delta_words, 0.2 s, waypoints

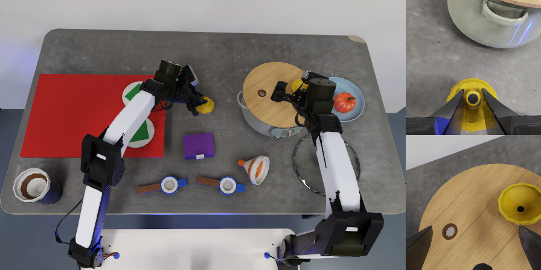R 293 768 468, -8 64 77, 94 30 -14, 88. L 28 876 497, 72 66 21, 37 -12 -92, 16. Camera 993, 3 92 38, 100 -3 0

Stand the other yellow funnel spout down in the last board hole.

R left 34 up 9 near 12 tipaway 3 cw 2 tipleft 12 open 1 L right 3 up 32 away 4 tipnear 3 ccw 8 tipright 9 close 16
